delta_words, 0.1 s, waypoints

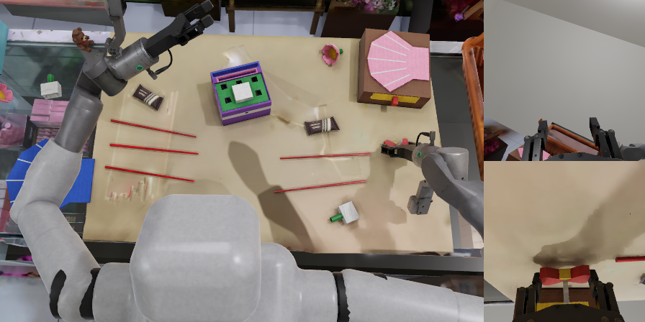R 394 1014 363, -6 87 49, -100 -1 -10, 60. L -73 679 517, 86 -42 29, 7 -45 -89, 56. Camera 1040, -1 95 31, 100 1 0

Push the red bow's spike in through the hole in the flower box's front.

R left 57 up 62 near 43 tipnear 7 cw 10 tipleft 9 close 13 L right 0 tipaway 0 open 1
